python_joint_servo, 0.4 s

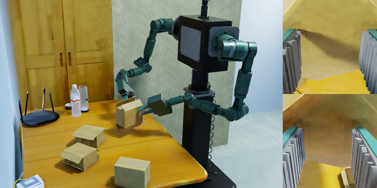R joints -91 67 81 -96 80 59 -126, 376 -117 155, 16 87 -47, 62 28 74, 31. L joints 87 99 -35 -82 55 41 -6, 328 -3 155, 74 -54 -40, -61 -28 -74, 36. Camera 946 1674 915, -32 -88 -34, -94 34 0
right.servo_j([-1.592, 1.171, 1.417, -1.684, 1.389, 1.026, -2.208])
right.gripper.move(0.031)
left.servo_j([1.521, 1.725, -0.616, -1.423, 0.954, 0.708, -0.099])
left.gripper.move(0.036)

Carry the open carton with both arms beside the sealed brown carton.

right.servo_j([-1.497, 1.266, 1.352, -1.702, 1.235, 1.027, -2.073])
right.gripper.move(0.030)
left.servo_j([1.541, 1.602, -0.611, -1.636, 0.825, 0.783, 0.014])
left.gripper.move(0.035)
